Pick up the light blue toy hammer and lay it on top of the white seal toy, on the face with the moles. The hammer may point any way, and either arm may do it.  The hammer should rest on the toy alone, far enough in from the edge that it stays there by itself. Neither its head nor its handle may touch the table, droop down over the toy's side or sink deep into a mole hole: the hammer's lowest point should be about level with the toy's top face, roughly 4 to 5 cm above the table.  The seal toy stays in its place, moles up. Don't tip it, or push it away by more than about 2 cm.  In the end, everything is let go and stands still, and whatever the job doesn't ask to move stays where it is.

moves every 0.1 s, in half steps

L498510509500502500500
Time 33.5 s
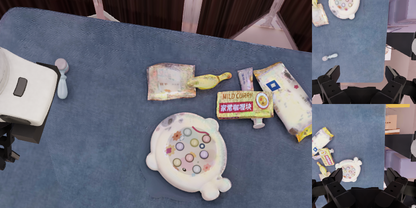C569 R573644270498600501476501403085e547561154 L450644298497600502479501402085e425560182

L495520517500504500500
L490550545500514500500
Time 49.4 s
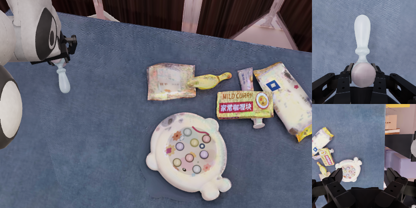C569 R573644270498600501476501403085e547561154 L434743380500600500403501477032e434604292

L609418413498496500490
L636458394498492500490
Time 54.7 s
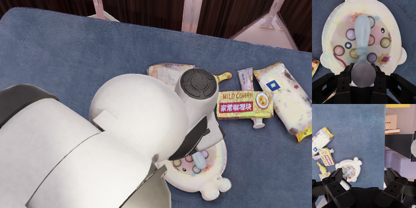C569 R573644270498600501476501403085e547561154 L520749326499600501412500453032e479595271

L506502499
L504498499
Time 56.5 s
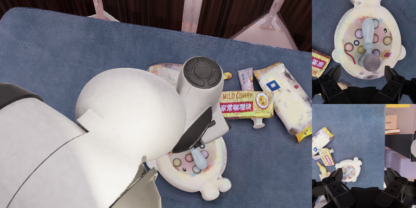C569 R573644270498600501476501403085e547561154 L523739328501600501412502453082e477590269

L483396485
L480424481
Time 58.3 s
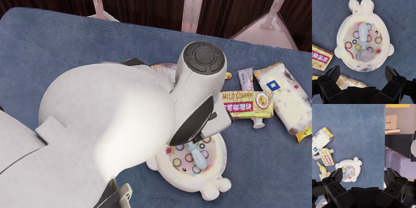C569 R573644270498600501476501403085e547561154 L521725326500600500412500453085e471579263

hold
hold
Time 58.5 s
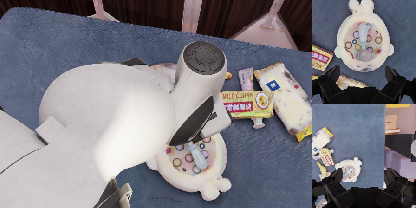C569 R573644270498600501476501403085e547561154 L521725326500600500412500453085e471579263

hold
hold
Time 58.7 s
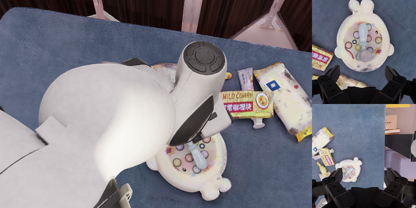C569 R573644270498600501476501403085e547561154 L521725326500600500412500453085e471579263

hold
hold
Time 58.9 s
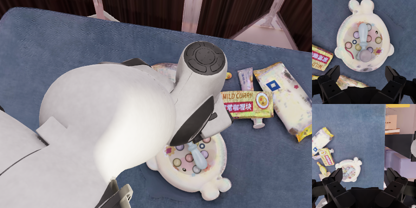C569 R573644270498600501476501403085e547561154 L521725326500600500412500453085e471579263

hold
hold
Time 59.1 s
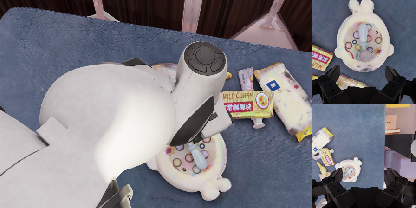C569 R573644270498600501476501403085e547561154 L521725326500600500412500453085e471579263

hold
hold
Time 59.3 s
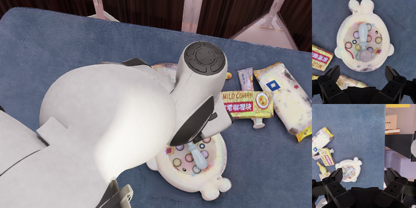C569 R573644270498600501476501403085e547561154 L521725326500600500412500453085e471579263

done
